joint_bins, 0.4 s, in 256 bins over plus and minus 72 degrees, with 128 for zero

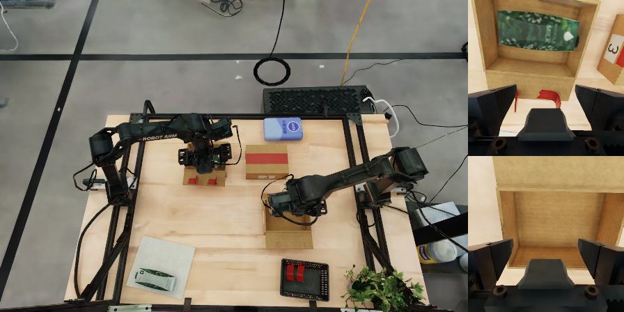R joints 12 98 68 -60 -1 101, -65 -168 91, -1 -1 -100, -3 100 -1, 79. L joints 23 104 82 -65 6 105, 103 132 119, -10 -8 -99, 10 -99 7, 79. Camera -290 16 1059, 41 2 -91, 1 -100 -2

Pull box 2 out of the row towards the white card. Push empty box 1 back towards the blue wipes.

128 128 128 128 128 129 255 126 134 126 132 120 137 254
